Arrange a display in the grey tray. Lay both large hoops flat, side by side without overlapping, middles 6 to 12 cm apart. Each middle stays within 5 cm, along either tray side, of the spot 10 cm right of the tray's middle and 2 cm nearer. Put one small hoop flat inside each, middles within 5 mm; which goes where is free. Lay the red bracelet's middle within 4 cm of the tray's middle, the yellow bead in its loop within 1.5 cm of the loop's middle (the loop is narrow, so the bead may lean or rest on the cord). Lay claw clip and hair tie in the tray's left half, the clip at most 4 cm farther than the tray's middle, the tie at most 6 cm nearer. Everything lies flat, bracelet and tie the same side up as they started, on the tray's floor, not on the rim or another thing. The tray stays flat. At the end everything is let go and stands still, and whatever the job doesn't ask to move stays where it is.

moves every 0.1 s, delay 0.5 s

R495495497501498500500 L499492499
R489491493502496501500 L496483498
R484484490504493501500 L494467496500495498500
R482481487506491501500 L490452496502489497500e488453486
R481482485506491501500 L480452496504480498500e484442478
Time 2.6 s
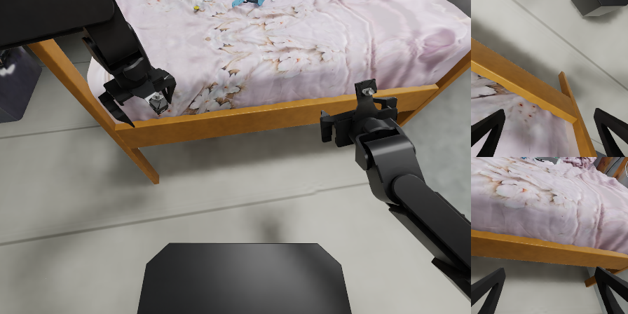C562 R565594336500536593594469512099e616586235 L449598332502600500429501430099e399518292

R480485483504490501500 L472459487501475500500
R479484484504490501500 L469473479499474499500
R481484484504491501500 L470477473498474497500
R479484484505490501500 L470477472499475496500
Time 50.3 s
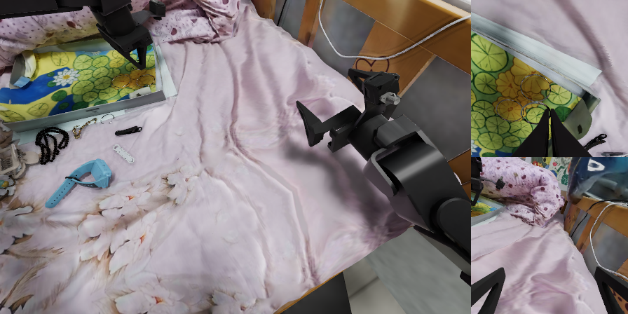C561 R540564319459505591585467540099e622581234 L445587359502600505572502431002e406506296

L499511498
L499511498
L499511498
L499509498
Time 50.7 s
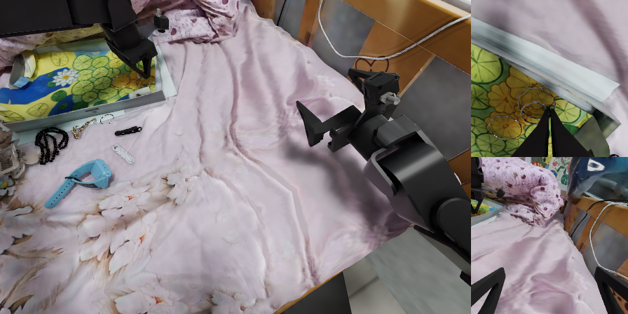C561 R540564319459505591585467540099e622581234 L444593360502600505573502432002e408510298

L498505499
L499502500
hold
hold
hold
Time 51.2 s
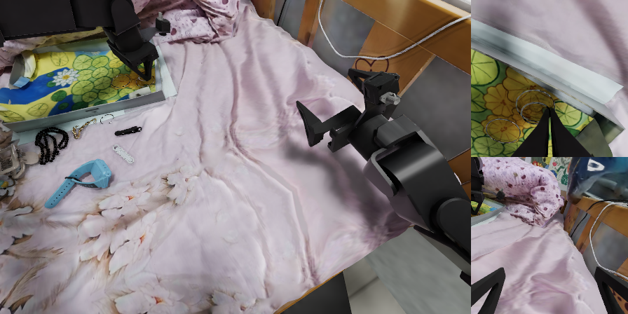C561 R540564319459505591585467540099e622581234 L444595360501600504573502432002e409511298

L499501500
L499502500
L498503500
L498504500
L499502500
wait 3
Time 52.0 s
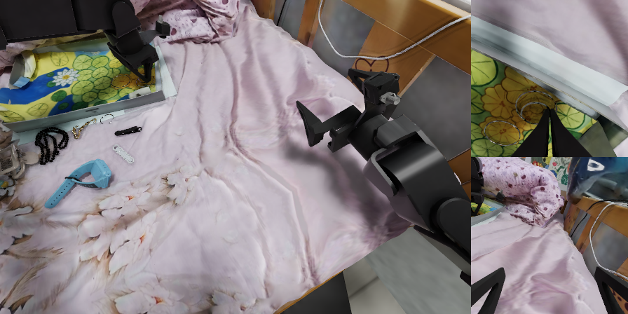C561 R540564319459505591585467540099e622581234 L444596360500600504573502432002e409512298

L500499501500501499514
L500499500500501499507
L500499501
hold
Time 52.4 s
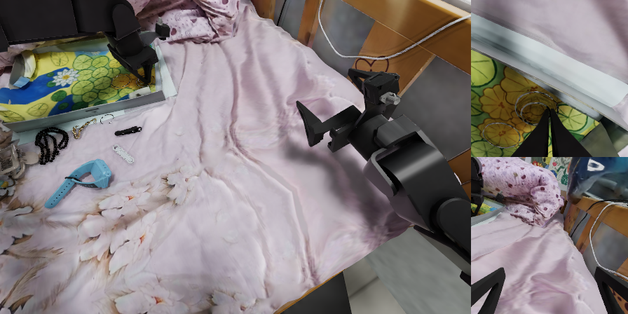C561 R540564319459505591585467540099e622581234 L443598360500600503573502432002e409512298

hold
hold
hold
L500498500
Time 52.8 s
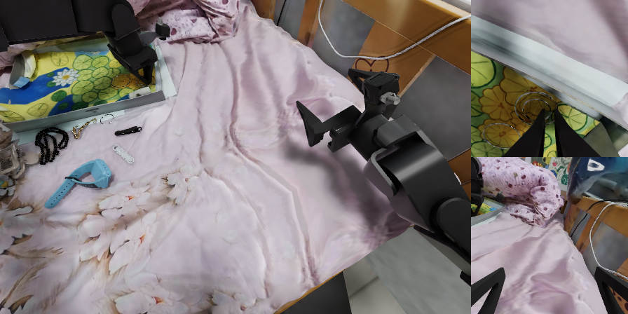C561 R540564319459505591585467540099e622581234 L443597360501600503573502431010e409512298

L500496500
L500487500
L500478501
L497463495502505500508
L494452489503510499508
L483462470503515499500
L477478454503518499500
L476490441501520498500
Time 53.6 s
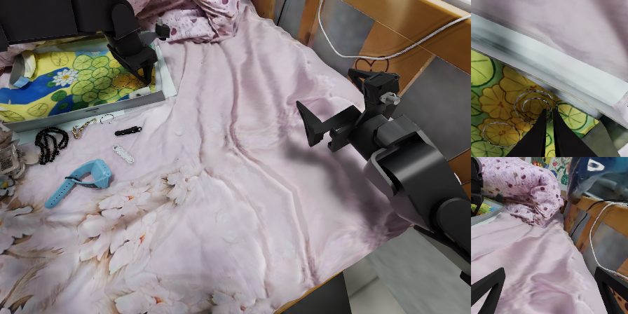C561 R540564319459505591585467540099e622581234 L443597359500600502573501431007e408511298

L477494440502521499500
L482500450501517498500
L486505460501514498500
L489512475501510500500
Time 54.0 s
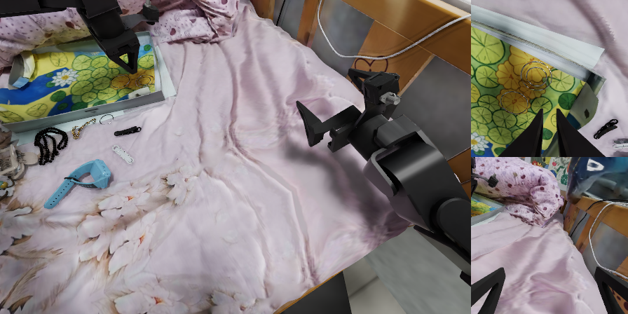C561 R540564319459505591585467540099e622581234 L440584355500600505563504423014e402504292

L492518482500506499500
L494525490499503500500
L493529491
L494524496
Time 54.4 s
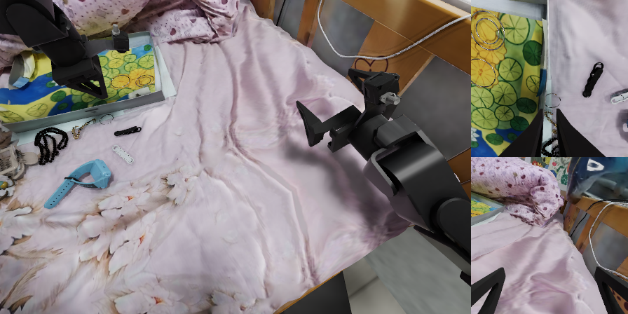C561 R540564319459505591585467540099e622581234 L429584333504600507538505408014e385503275

L493519500
L496510502
L498505500
L498502500
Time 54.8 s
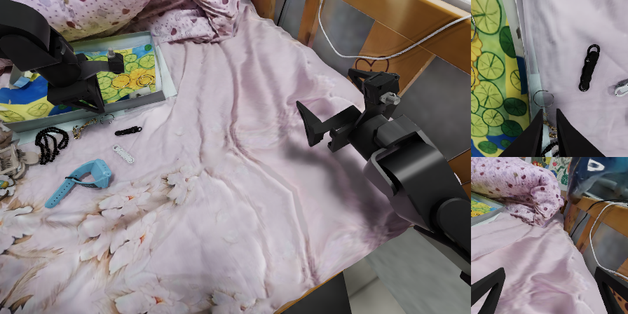C561 R540564319459505591585467540099e622581234 L427590328506600508530506405014e383505271

L498502499
L498502499
L499502499
hold
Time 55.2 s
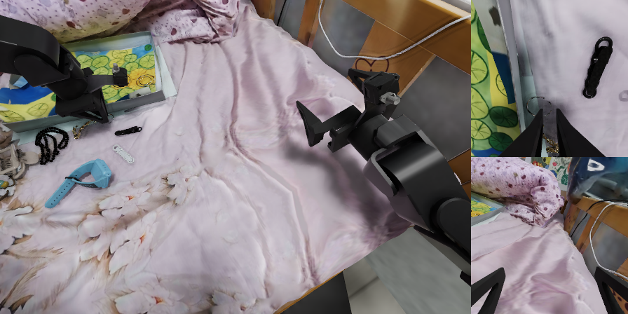C561 R540564319459505591585467540099e622581234 L425596327506600507530505405014e383508273

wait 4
L501502499
L501504498
L502505498
L502505499
L502505500
L501505500
L500505500
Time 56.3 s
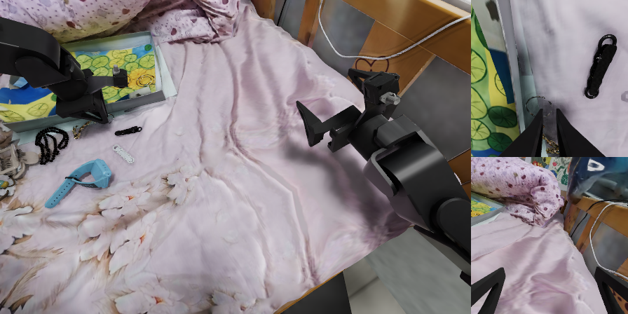C561 R540564319459505591585467540099e622581234 L425597327505600507531505405014e383508273

L500505500
L500500500
hold
hold
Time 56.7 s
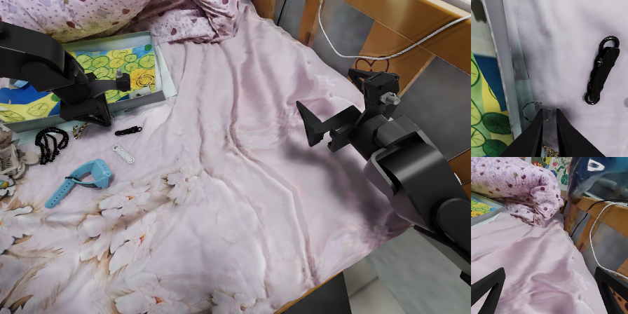C561 R540564319459505591585467540099e622581234 L425599327505600507530505405014e384509273

hold
L501503500
L501506501
L500506500500500500485
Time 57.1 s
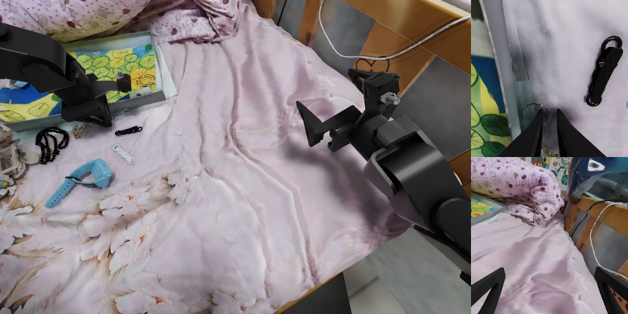C561 R540564319459505591585467540099e622581234 L426600327505600507530505405015e384509274

L500506500500500500485
L498506501
L498505501
L498505501
L498505501
L498500500
L497495500
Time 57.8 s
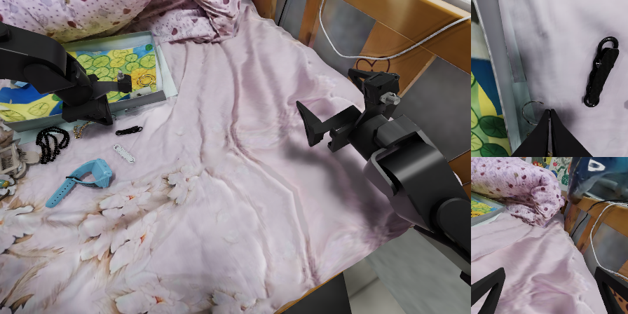C561 R540564319459505591585467540099e622581234 L426600327506600507529505404002e384509274

L500495495
L503495489
L505488488
L504482489
L503478496
L503476500
L503483501
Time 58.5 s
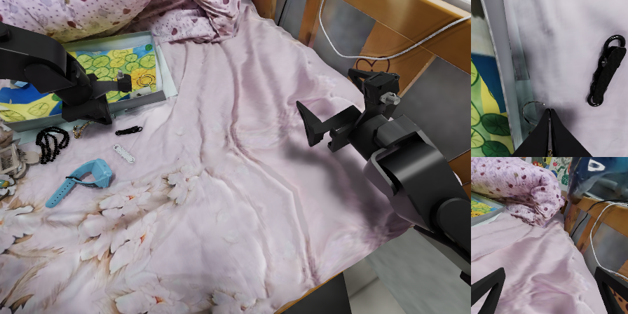C561 R540564319459505591585467540099e622581234 L425600328505600508530506405002e384509274

L502488501
L502492500
L502491500
L502492500
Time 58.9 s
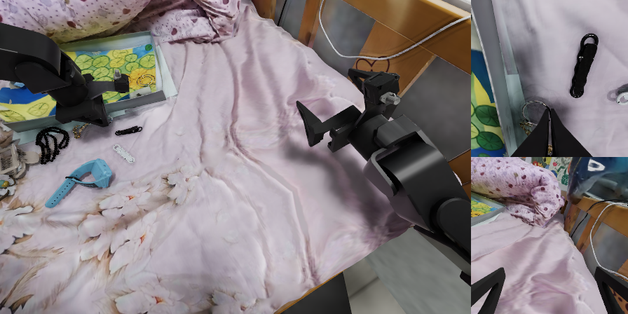C561 R540564319459505591585467540099e622581234 L426596324504600506531505405002e382508271

L502492500
L501494501
L501496501
L500498500
hold
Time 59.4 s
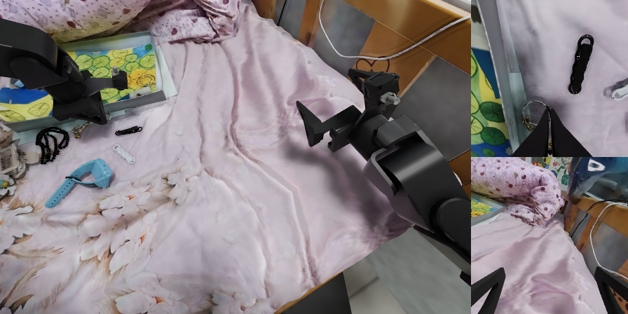C561 R540564319459505591585467540099e622581234 L426595324504600506531505405002e382507270

hold
hold
hold
L500492500
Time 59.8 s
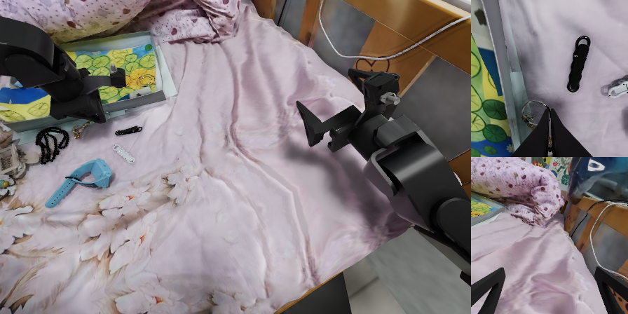C561 R540564319459505591585467540099e622581234 L426593324505600507531505405002e381506270

L500485501
L500476511502498500498
L500472519502495500498
L498478539505492500498
L496487556506490500498
L496496565505489501498
L495501567505488501498
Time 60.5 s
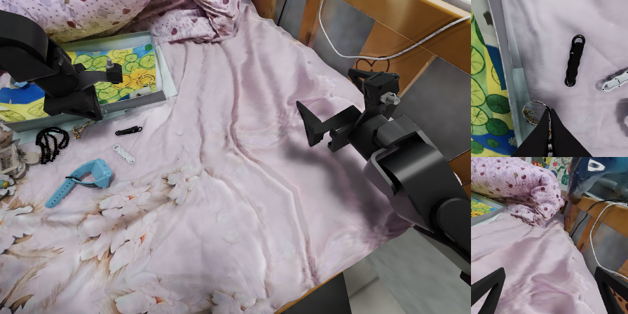C561 R540564319459505591585467540099e622581234 L426590323505600506531504405002e381505269

L494516555504489500498
L493532542503490501498
L493541523500494502498
L497539513499497501498
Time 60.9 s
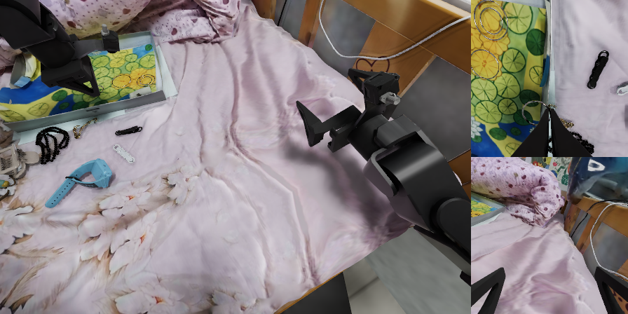C561 R540564319459505591585467540099e622581234 L426582337505599511540508409002e385502274

L497530507
L497524504
L498515503
L499510501
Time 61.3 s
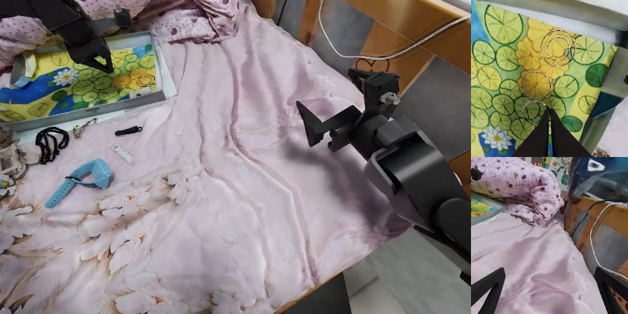C561 R540564319459505591585467540099e622581234 L426587356504598518551514415002e394505285

L499508500
L499508500
L499508500
L499508500
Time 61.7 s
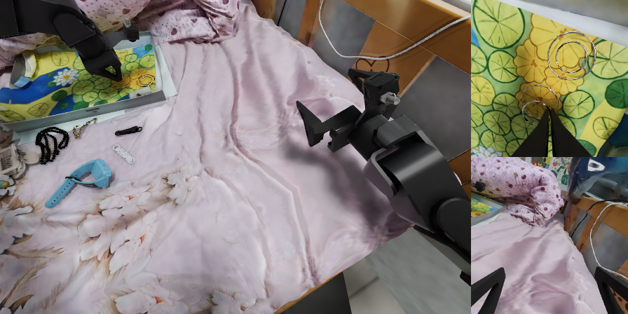C561 R540564319459505591585467540099e622581234 L426595359504598518552513416002e397510289

L500506500
L501504500
hold
hold
hold
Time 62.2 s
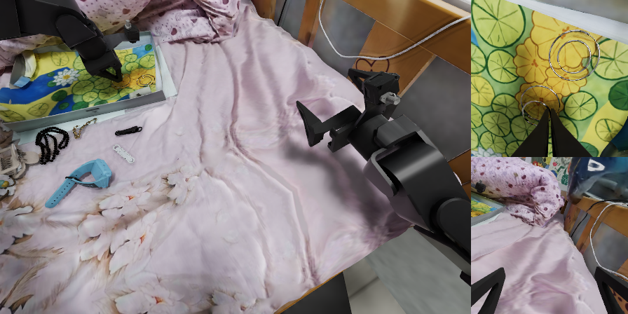C561 R540564319459505591585467540099e622581234 L425596359503598518553513416002e398510290

hold
hold
L500500501
L501500501
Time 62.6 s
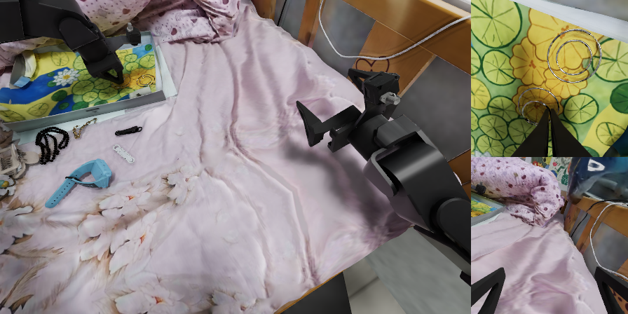C561 R540564319459505591585467540099e622581234 L426597359503598517552513416002e398511290

L501500501
L502500501
hold
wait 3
L500500500500500500514
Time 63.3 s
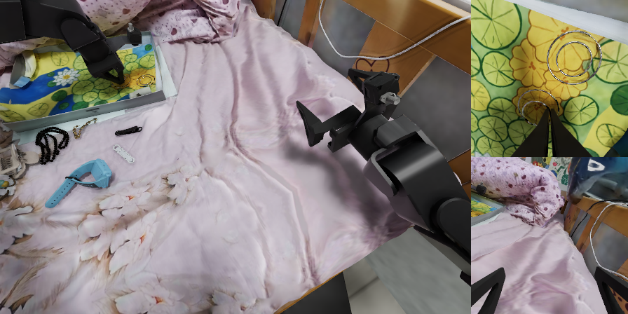C561 R540564319459505591585467540099e622581234 L426597360503598517552513416002e399511290

L500500500500500500507
hold
hold
hold
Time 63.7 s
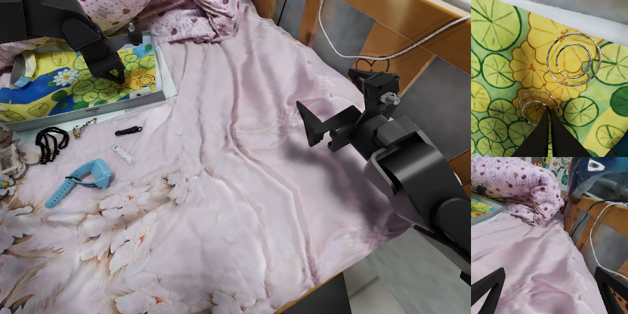C561 R540564319459505591585467540099e622581234 L426597360503598517552513416002e399511291

hold
hold
L500498500
L500496500
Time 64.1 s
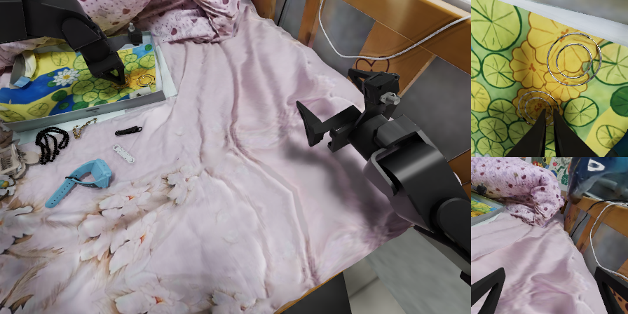C561 R540564319459505591585467540099e622581234 L426597360503598517552513416007e399511291

L500487500
L500479501
L497465496501504499527
L494453490501507498527
L484461473501510497514
L477475458501514497500
L473489445500516496500
L473491442500516496500
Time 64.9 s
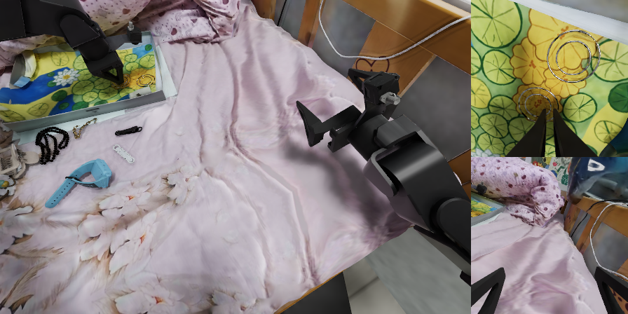C561 R540564319459505591585467540099e622581234 L426595359502599515552512415013e398510289

L474492441500516496500
L475491442500517496500
L476490443501517495500
L476490445502516495500
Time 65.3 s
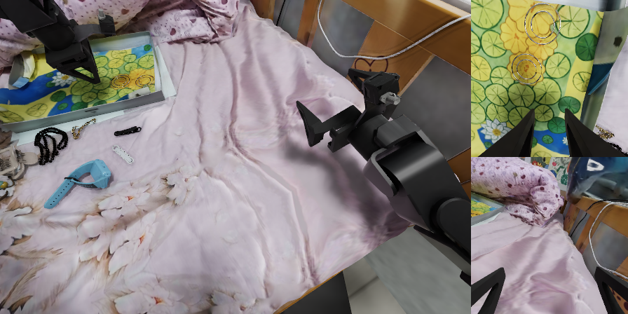C561 R540564319459505591585467540099e622581234 L418584347507599513537510408033e388504278

L476490444501516495500
L477493442500517496500
L479495441499516495500
L481497439499516495500
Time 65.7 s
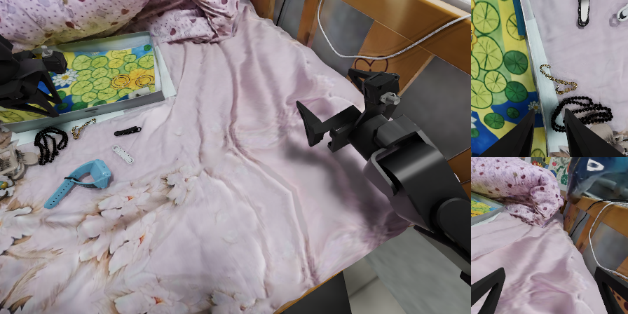C561 R540564319459505591585467540099e622581234 L407585325513599508516505401033e377504261

L484498442500516496500
L489501442499516495500
L496514454498511497500
L503524465498505497500
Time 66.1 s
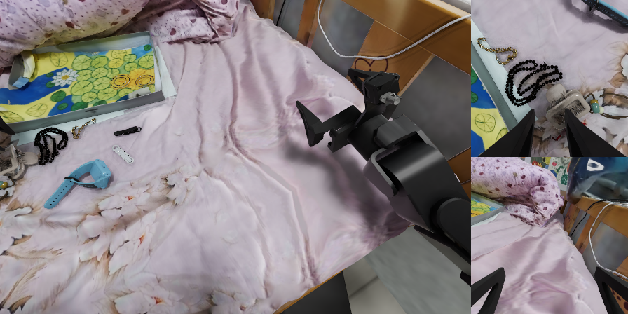C561 R540564319459505591585467540099e622581234 L391583300519598503488505401033e369505236

L505522481498504499500
L505517488
L505508493
L503503494
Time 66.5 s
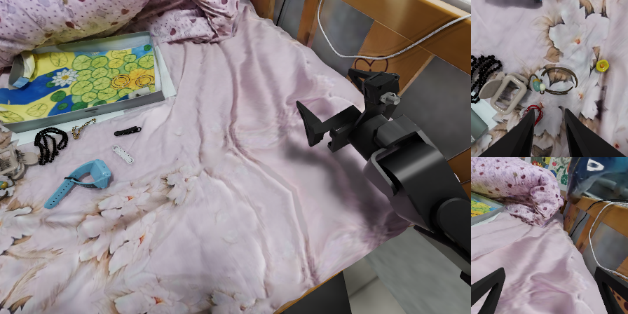C561 R540564319459505591585467540099e622581234 L381582282522598499469506405033e368506217

L502501497
L502501497
L502501496
L502501496
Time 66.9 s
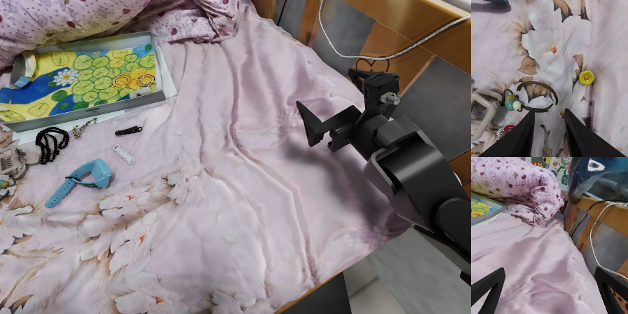C561 R540564319459505591585467540099e622581234 L382590274525597496465506407033e368506213

L502501497
L502500497
L501500498
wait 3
L502502498496498502500
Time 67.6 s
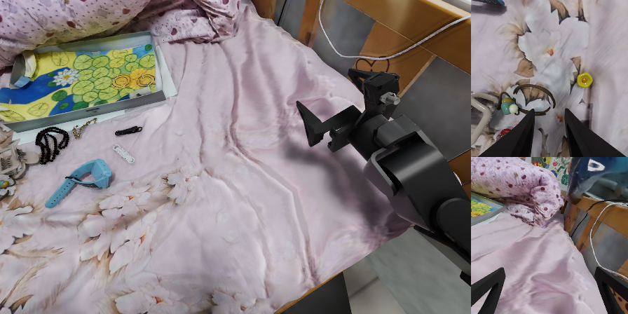C561 R540564319459505591585467540099e622581234 L383590273525597496464505407033e368506213

L504504496493495505500
L506507500493496505500
L508508505494497505500
L504505508498498503500
L498503509
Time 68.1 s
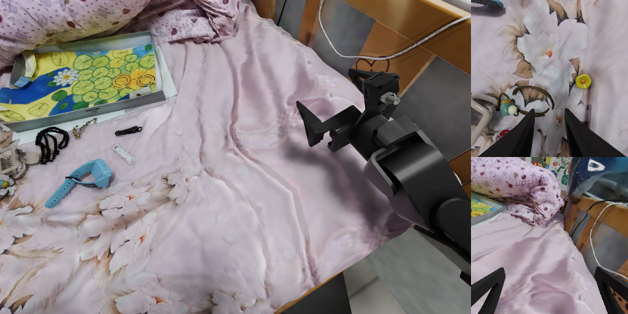C561 R540564319459505591585467540099e622581234 L383590273525597496464505407033e368506213

L496500507
L497499506
L497499506501499500472
L497499506501499500472
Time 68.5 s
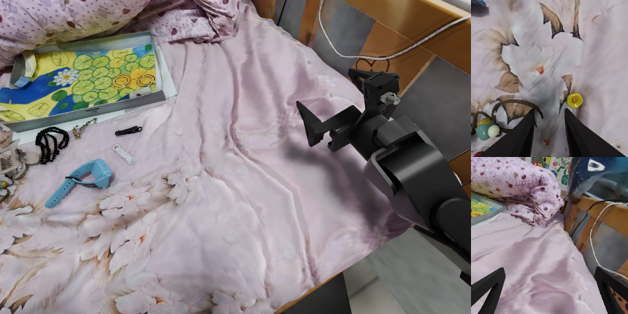C561 R540564319459505591585467540099e622581234 L386595268519597485472491404033e368507218

L496499506501499501487
L496498507
L498498506
L500498505
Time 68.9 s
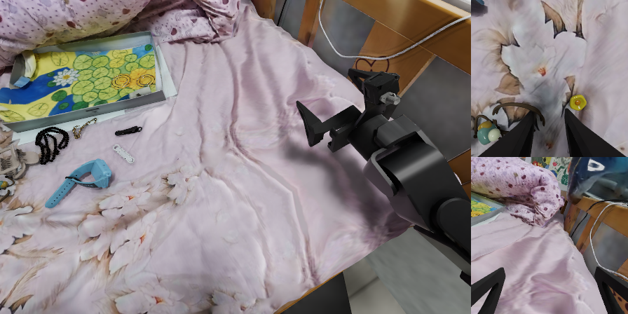C561 R540564319459505591585467540099e622581234 L386595269519597485472491405026e368507219

L498497500
L497495497
L496489496
L498484495
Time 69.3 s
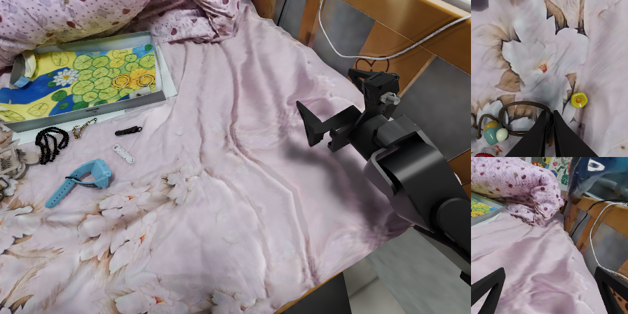C561 R540564319459505591585467540099e622581234 L385595269518597486473491404008e368507219

L500481498
L502482499
L502489500
L502495500
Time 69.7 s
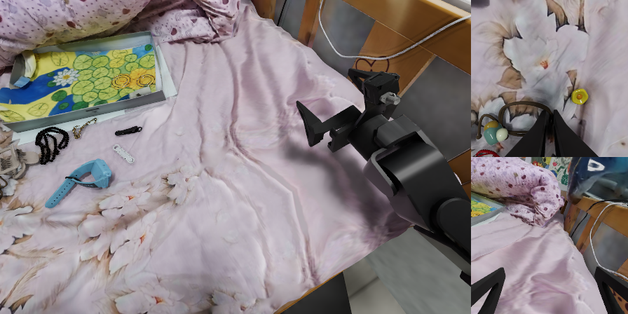C561 R540564319459505591585467540099e622581234 L384595269518597485472490404008e368507219

L502497499
L502497499
L502497499
L501498499
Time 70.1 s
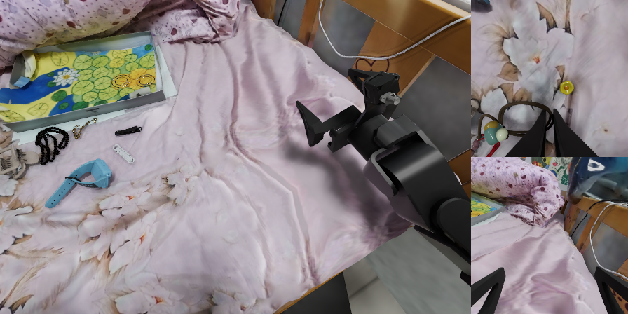C561 R540564319459505591585467540099e622581234 L383589268518597485473490404008e368506216

hold
hold
hold
hold
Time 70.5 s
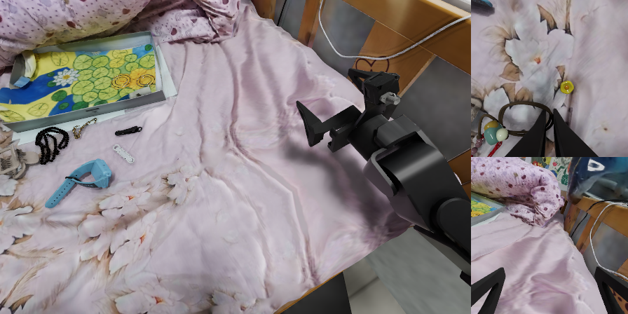C561 R540564319459505591585467540099e622581234 L384588268518597485473491404008e368506215

L500492503500499500500
L500484506500498500500
L499484529503492502500
L500489548503486502500
L491494569504482505500
L489501571502476503500
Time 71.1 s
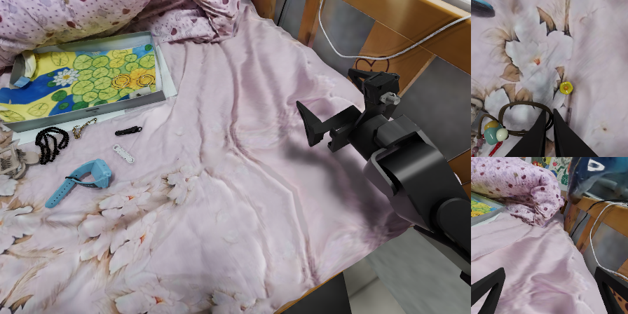C561 R540564319459505591585467540099e622581234 L384588268518597485473491404008e368506215

L482505570501474505500
L485507567500474504500
L486508565499476506500
L490506567500476505500
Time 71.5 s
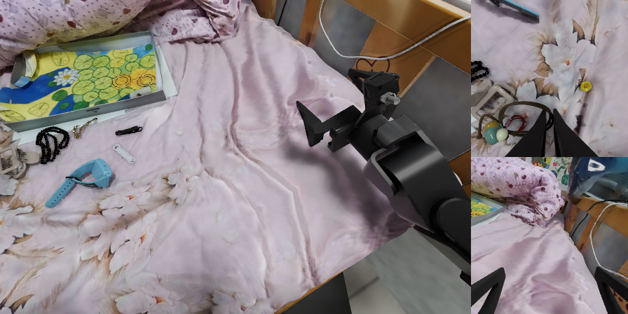C561 R540564319459505591585467540099e622581234 L388581280520598493486495401007e368506221

L491512561501479505500
L493520552501482504500
L495536529498488503500
L496548511496495503500
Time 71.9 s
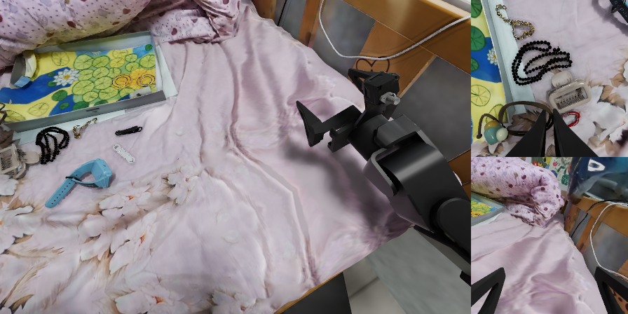C561 R540564319459505591585467540099e622581234 L387580309519598504520500402007e371504243

L496541501496498502500
L497530499496499502500
L497517499498499502500
L497512498e501508503
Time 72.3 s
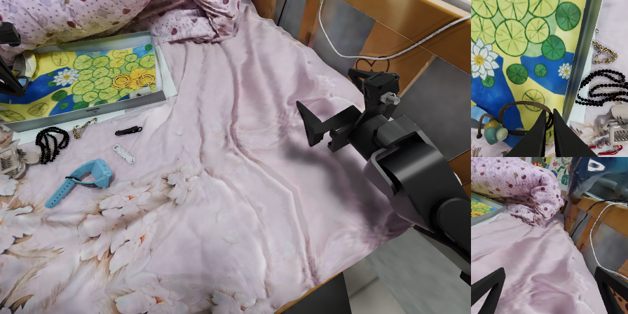C561 R540564319459505591585467540099e622581234 L387583334515598514546506411007e377503262

L497509496
L498509497
L498506499
L497507498
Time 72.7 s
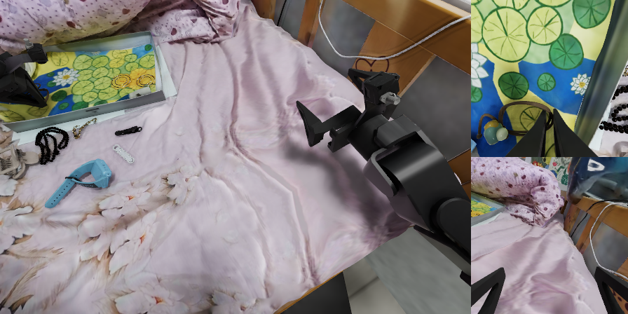C561 R540564319459505591585467540099e622581234 L388593336514598512548504413007e380507268

L497506498
L498504499
hold
hold
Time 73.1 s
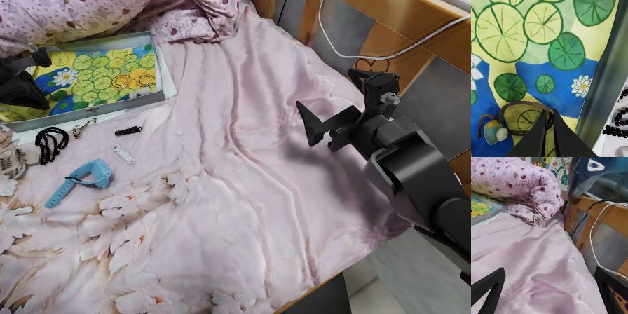C561 R540564319459505591585467540099e622581234 L388595336513598512548504413007e380508269

hold
hold
hold
hold
